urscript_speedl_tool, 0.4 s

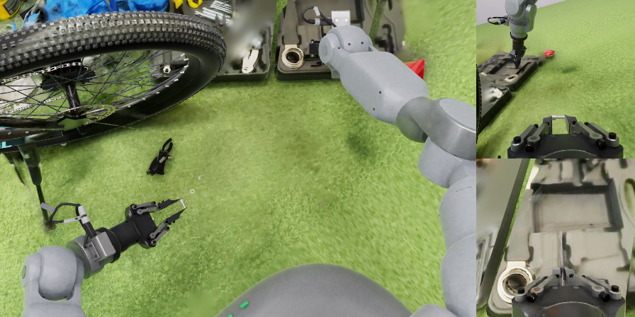R 208 1331 682, -2 88 47, 100 0 5, 4. L -118 1189 252, 69 50 52, 48 22 -85, 19. Camera 1390, 0 96 28, 100 0 0

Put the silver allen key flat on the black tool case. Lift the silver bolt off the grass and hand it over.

speedl(in_tool([0.002, 0.000, 0.000, 0.00, 0.00, 0.00]), a=5) # right
rq_move(255) # right
speedl(in_tool([0.000, 0.000, 0.000, 0.00, 0.00, 0.00]), a=5) # left
rq_move(231) # left
